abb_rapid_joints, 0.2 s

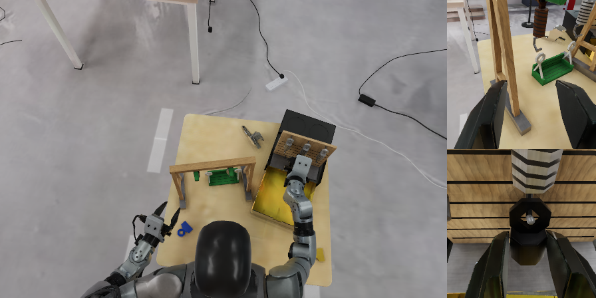R joints -40 -30 -4 -4 48 50 -33, 413 -243 130, 87 -24 -43, -27 -96 -1, 28. L joints 62 77 14 -41 -50 -35 7, 206 182 161, 91 -38 -18, -39 -92 1, 42. Camera 9 22 1073, 42 1 -91, 7 -100 2
T_ROB_R: MoveAbsJ [-40.4,-30.0,-4.5,-3.6,48.3,49.9,-32.9], vmax, fine, tool0;
T_ROB_R: g_MoveTo 28.0;
T_ROB_L: MoveAbsJ [61.7,77.0,14.2,-41.3,-50.4,-34.7,6.8], vmax, fine, tool0;
T_ROB_L: g_MoveTo 42.1;

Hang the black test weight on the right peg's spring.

T_ROB_R: MoveAbsJ [-39.7,-30.0,-4.5,-5.1,48.5,50.0,-33.6], vmax, fine, tool0;
T_ROB_R: g_MoveTo 0.0;
T_ROB_L: g_MoveTo 42.5;
